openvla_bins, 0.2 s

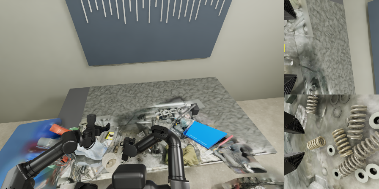R -104 414 1205, 5 13 99, -98 -19 7, 39. L -307 218 988, 6 -17 98, 100 7 -5, 105. Camera 1214, -2 -70 -71

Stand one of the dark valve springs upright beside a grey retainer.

125 129 131 144 121 106 92 128 128 128 128 128 128 255
